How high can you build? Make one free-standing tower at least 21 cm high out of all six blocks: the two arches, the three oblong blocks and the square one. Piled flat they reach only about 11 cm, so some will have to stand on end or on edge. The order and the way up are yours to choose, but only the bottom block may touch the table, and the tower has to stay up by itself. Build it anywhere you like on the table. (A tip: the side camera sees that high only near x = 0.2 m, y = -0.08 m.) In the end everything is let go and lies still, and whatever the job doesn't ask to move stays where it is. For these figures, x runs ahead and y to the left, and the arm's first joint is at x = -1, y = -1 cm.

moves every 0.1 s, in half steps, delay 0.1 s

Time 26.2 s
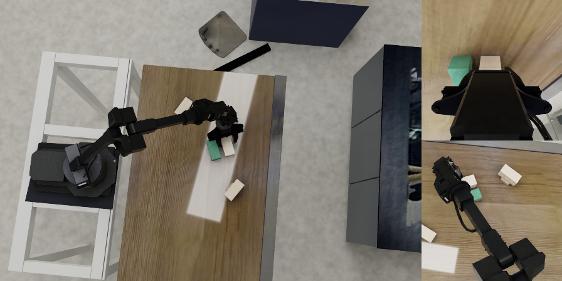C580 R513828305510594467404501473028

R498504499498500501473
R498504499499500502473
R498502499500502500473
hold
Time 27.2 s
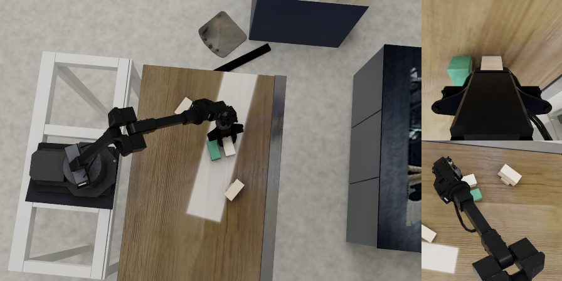C580 R513828305510594467404501473028

R521428471539518494490
R527422447551530488490
R531424434561536484490
R526438430563538484490
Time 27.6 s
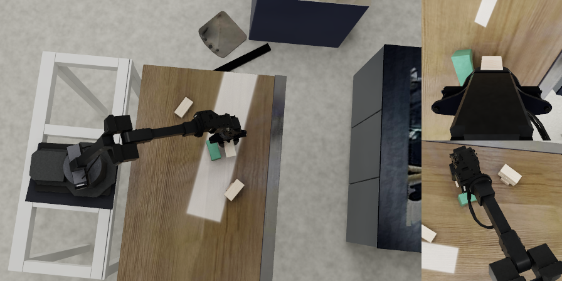C580 R515818302508600500401508487028

R520446429563540484490
R516452430561540484490
R513458431561542484490
R509460432561542484490
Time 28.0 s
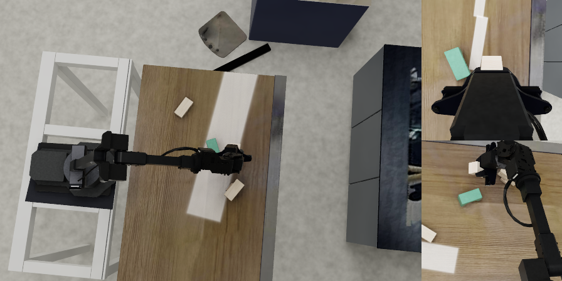C580 R518811293520589541403514517028

R506462429559540483490
R502472428559540483490
R498480425558542485490
R493486421556540485490
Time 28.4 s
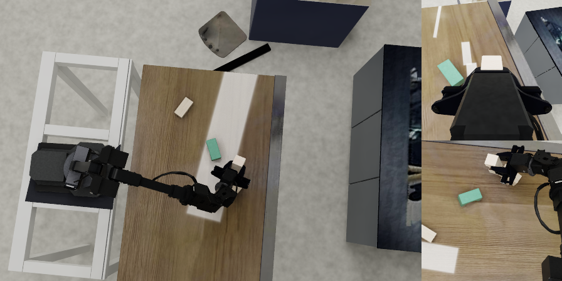C580 R519806283542562566412510547028

R489492420554536484490
R488504432541528489490
R490516447527522491490
R494510471514512494490
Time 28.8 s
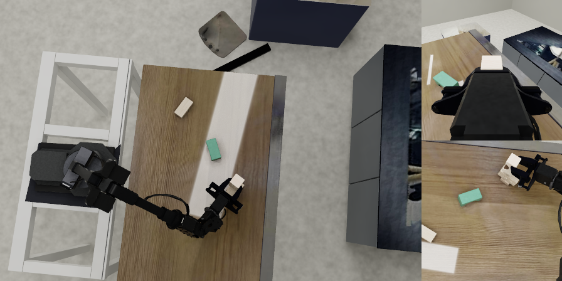C580 R517806272559537571423501564028

R496508484505504497490
R499500489
R500494494
R502492492
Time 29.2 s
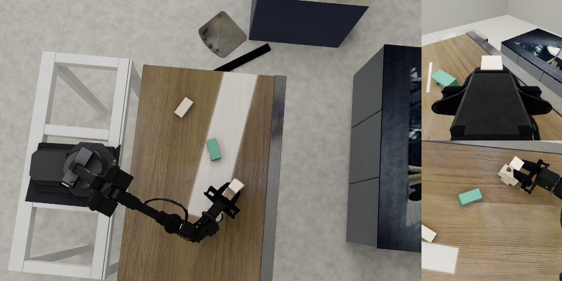C580 R517808271560536571424499564028

R502492492
R502492492
R500492494
R500492494
R501494496
hold
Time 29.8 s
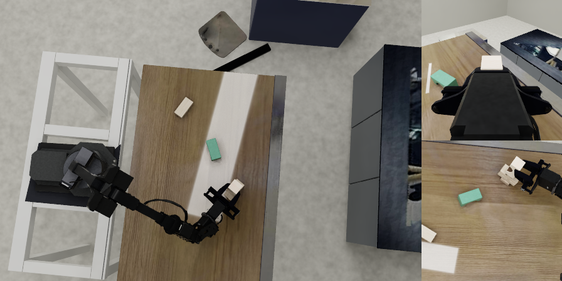C580 R516808270561535571424499565028

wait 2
R501512498499502502490
R499524496
R499526496
R499526496
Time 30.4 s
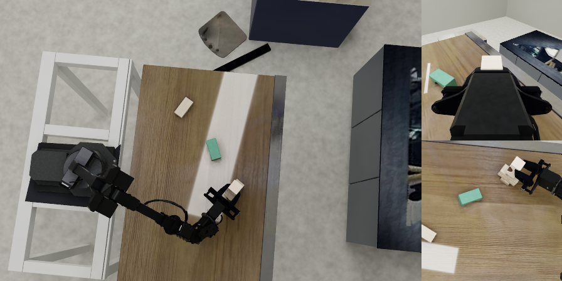C580 R517810270561535571424501565028

R499520498
R500514500
R501508498499502504522
R500508500499502504522
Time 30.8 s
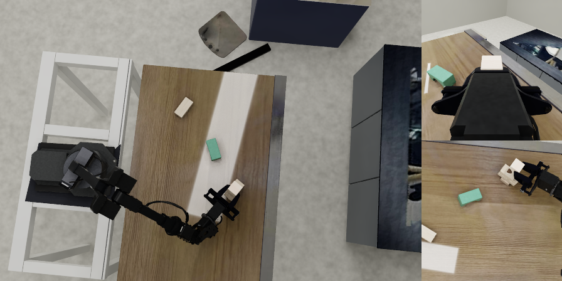C580 R517811270561535571424500565030

R500506500499500502519
R500506500
R500504500
R500504500
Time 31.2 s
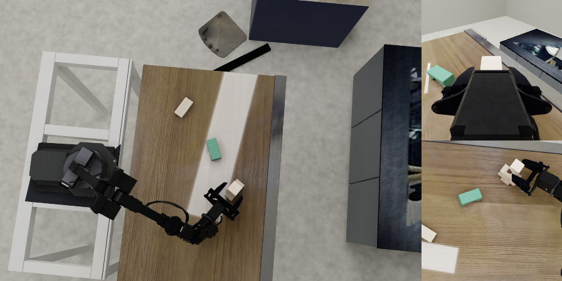C580 R517812270561535571424500565049

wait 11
R492482498
R488460492
R489428487496488501500
R491402479492480500500
R502406494486466498500
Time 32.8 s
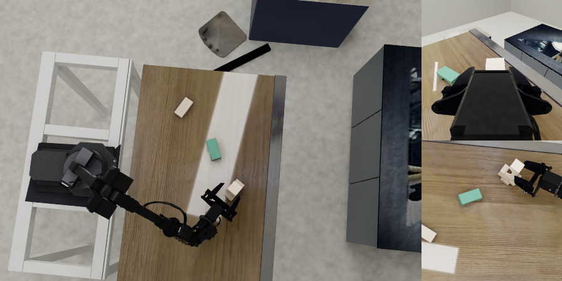C580 R514804268554538575420495560049

R504424514482452503500
R506450531472446503500
R508464538465444498500
R505490549457442498500
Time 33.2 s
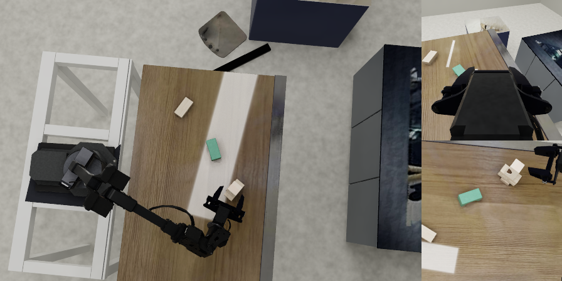C580 R515791269529554579405504532049

R502502552450444494500
R497506555444452492500
R492506558440458491500
R487512561437464495500
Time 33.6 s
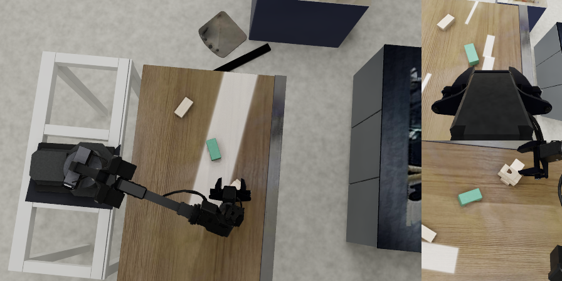C580 R514795276507582557400509498049

R485514567435470494500
R475536572437474497500
R467552580438476499500
R463566579452480501500
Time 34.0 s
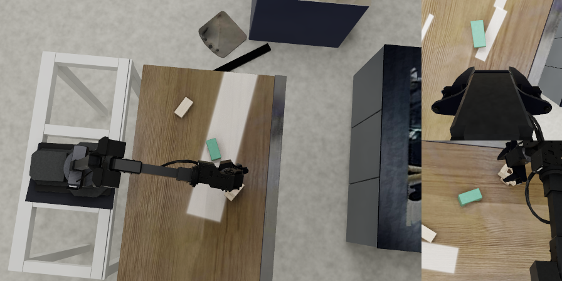C580 R512802284502598520402506481049

R460578576464484502500
R466576555482490503500
R474570540495492503500
R486550519
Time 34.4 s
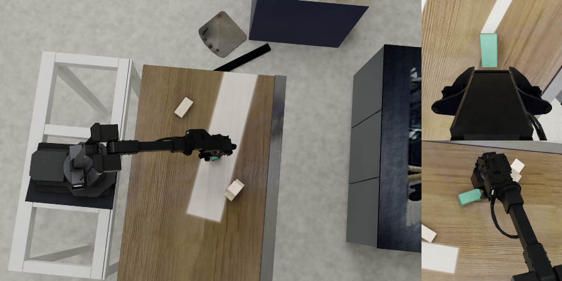C580 R506817296502600500404502473049

R489536509
R496516505
R497506503
R497502503
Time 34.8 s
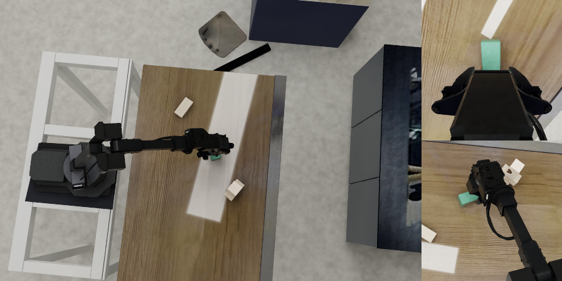C580 R505822296501600500404501473049

R496500505
R499500504
hold
hold
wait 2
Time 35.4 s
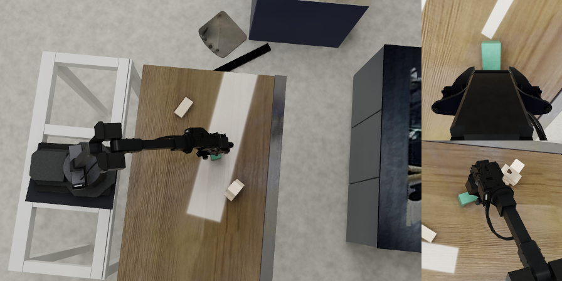C580 R505822297501600499404501473049

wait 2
R500512500
R502524501
R499536502502500501500
R497538503504498501500
R495532503
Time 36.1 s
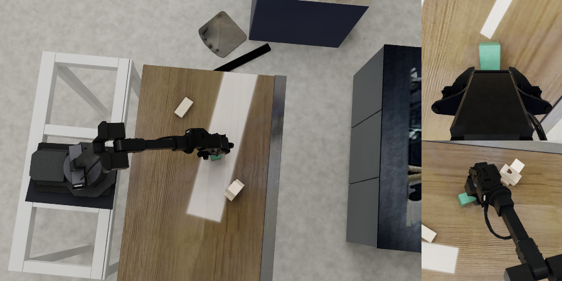C580 R505827297502600500404501473049

R498524501
R498516501
R498510501
R499504502501500502460
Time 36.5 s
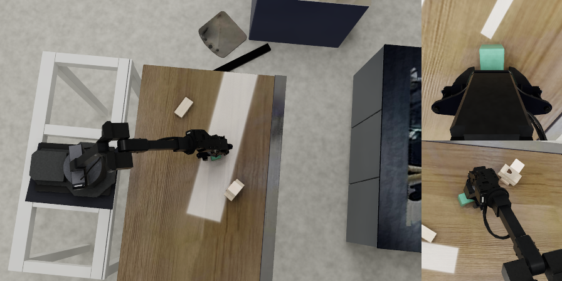C580 R504831297501600499404501473049

R501502502502500501460
R501502502502500501464
R501500502502500501473
R501500502502500501473
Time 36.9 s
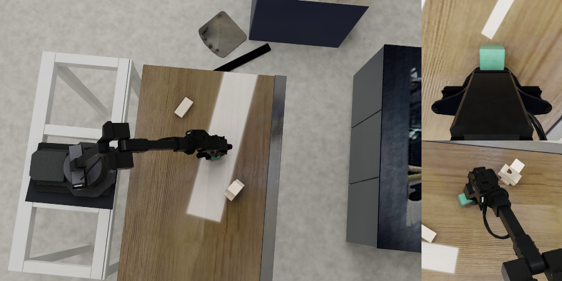C580 R504831297500600500404500472028

R500502500500500500473
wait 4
R505476497497502497490
R510454494495502495490
R512422487481496486490
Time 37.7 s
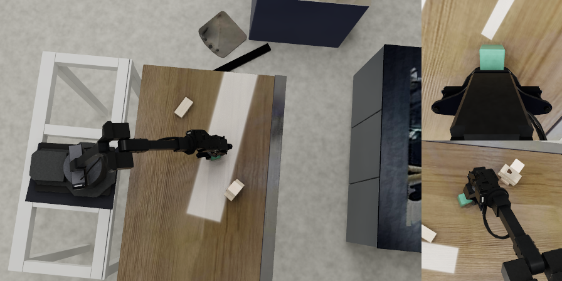C580 R504831297499600500404499473028

R519396476469492479490
R523386471456488471490
R522392467445484466490
R521408469444480463490
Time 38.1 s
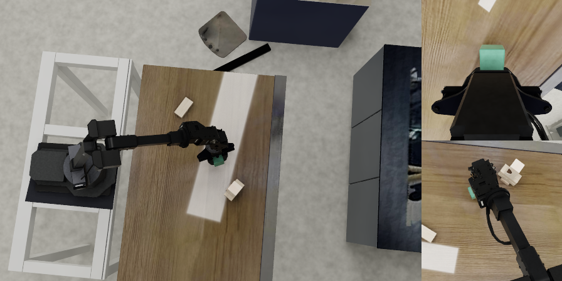C580 R508813289515594469406504465028

R520420472444478463490
R518432474446478464490
R518440474446476464490
R516446471448476464490
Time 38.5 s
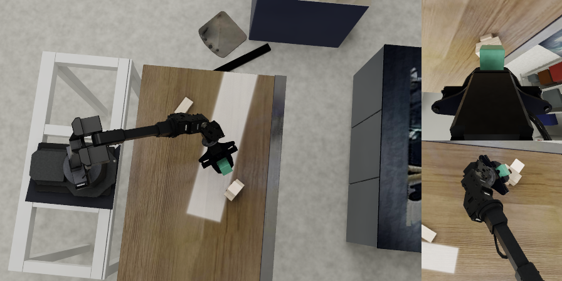C580 R512800282542567438414507449028

R517450469452476466490
R517462463453480466490
R515472454453482468490
R516484452456484471490
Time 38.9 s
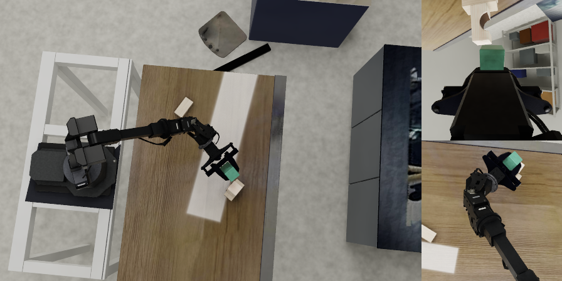C580 R516791278567529432428506431028

R514490450462486473490
R509504455471492479490
R506514462479494486490
R503516476488498492490
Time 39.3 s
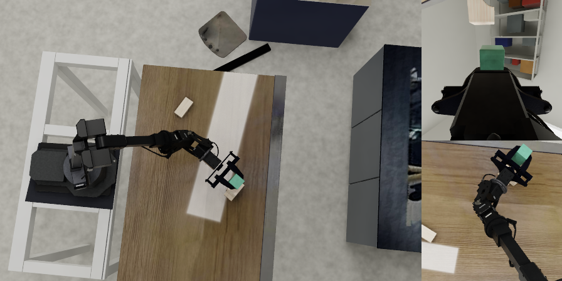C580 R519791272576503435435502424028

R499514483495502495490
R499504489
R498498491
R498494493
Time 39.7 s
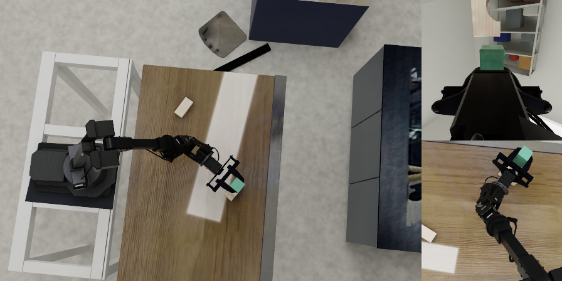C580 R519793271576501435435501424028

R498494493
R498494493
R498494493
R498494493
R499496496
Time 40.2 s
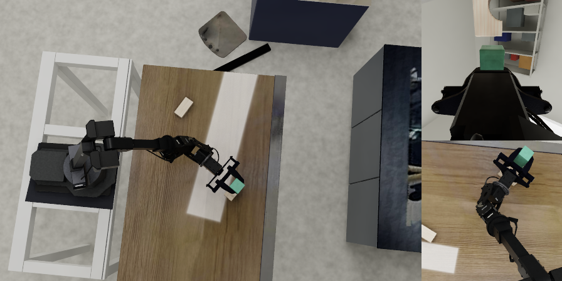C580 R519793270576500435435501424028

hold
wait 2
R500508506500498500490
R499516512498496501490
R499520512
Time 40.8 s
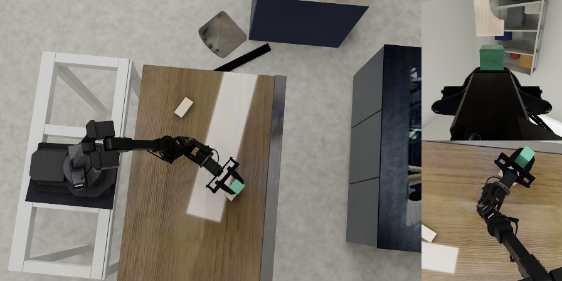C580 R519793270576499435435502424028

R497524510
R498516506
R499512504
R501508504500500500522
